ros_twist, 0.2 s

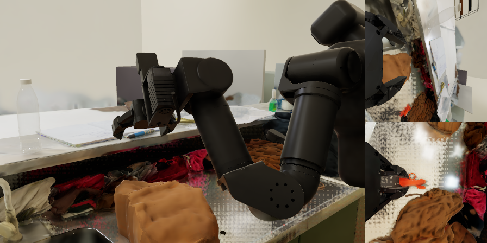R 319 -93 32, 43 11 -89, 24 -97 0, 31. L 375 452 312, 77 -29 -58, -35 -94 0, 103. Camera -363 936 520, 75 -64 -19, -65 -76 1

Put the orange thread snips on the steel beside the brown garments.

right_twist: {linear: {x: 0.002, y: -0.001, z: -0.009}, angular: {x: 0.00, y: 0.00, z: 0.00}}
right_gripper: {position: 0.000}
left_twist: {linear: {x: 0.000, y: 0.000, z: 0.000}, angular: {x: 0.00, y: 0.00, z: 0.00}}
left_gripper: {position: 0.103}
